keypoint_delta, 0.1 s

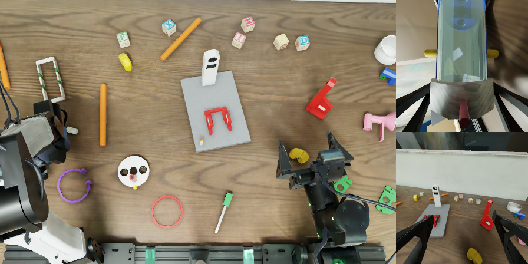R 253 662 201, -16 6 99, 98 -8 16, 101. L -436 781 142, -84 42 -35, 38 91 17, 101. Camera 856, 3 95 32, 100 -4 0

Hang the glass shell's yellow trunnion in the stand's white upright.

R500500500 L498502499500503500498494499
